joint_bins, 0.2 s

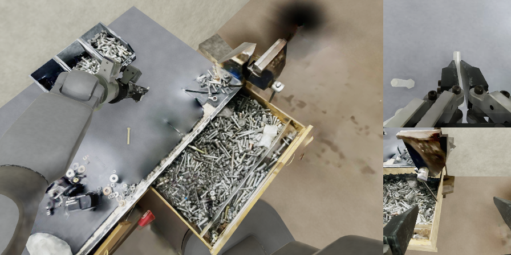R joints -125 40 110 93 41 -23 -74, 303 -570 227, 72 40 -57, 49 -87 -1, 88. L joints 143 70 -77 -57 -90 15 32, 684 56 40, 27 -51 -82, -88 -48 1, 8. Camera 271 92 713, 29 -16 -94, -48 -88 0

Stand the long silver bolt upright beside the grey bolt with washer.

128 128 128 128 128 128 128 255 130 120 131 137 133 115 151 4
